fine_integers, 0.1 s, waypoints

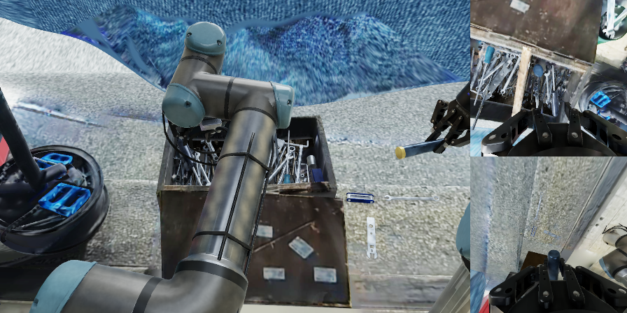R 473 -430 342, 1 43 -90, -100 3 0, 29. L 654 117 364, 20 8 -98, 0 100 8, 53. Camera -93 263 1097, 65 -21 -73, -31 -95 0
47276,-43004,34158,-19426,20004,4413,2872,65386,11724,36366,172,29385,1201,5267

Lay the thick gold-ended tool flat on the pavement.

46191,-49078,25096,-18797,20509,4281,20,66233,12743,35403,-808,29371,1374,5233
